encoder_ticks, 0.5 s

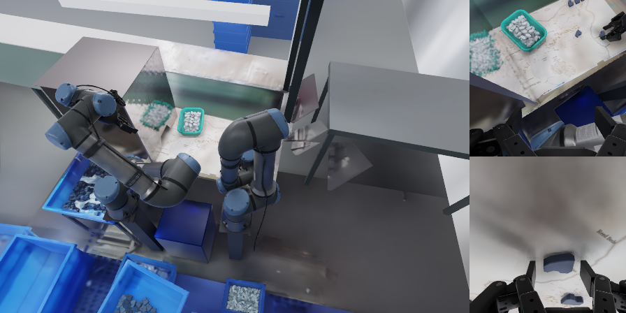R joints -61 -99 -165 23 90 175, 349 -260 18, 43 25 -87, -54 84 -3, 56. L joints -17 -31 -103 -148 65 113, 221 192 415, 35 -29 -89, -63 -78 1, 87. Camera -462 -342 1250, 56 6 -83, 10 -99 0
1349,926,170,2312,3075,4038,56,1851,1692,881,369,2787,3335,87

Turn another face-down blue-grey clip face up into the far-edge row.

1349,919,170,2320,3075,4038,4,1851,1692,881,369,2787,3335,88
